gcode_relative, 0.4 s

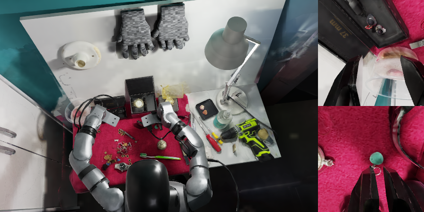R 333 -36 36, -5 21 -98, 98 21 -1, 10. L 403 231 84, 34 19 -92, -82 54 -19, 44. Camera 3 -24 1089, 38 -3 -93, -11 -99 -2

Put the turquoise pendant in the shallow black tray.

T1 G91 G1 X-1.1 Y4.0 Z-10.4 A-4.0 B-0.8 C0.1 S29.0
T2 G91 G1 X0.0 Y0.0 Z0.0 A0.0 B0.0 C0.0 S45.4
